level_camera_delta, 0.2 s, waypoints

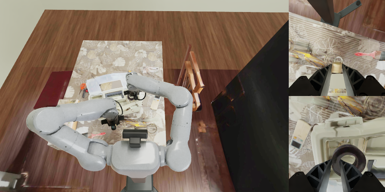R -71 1038 631, -4 98 19, -97 1 -25, 13. L -194 1039 405, 0 100 0, -97 0 -25, 20. Camera 1253, 0 86 52, 100 0 0

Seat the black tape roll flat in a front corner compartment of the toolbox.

R499502499500500500487 L500500500500500500480
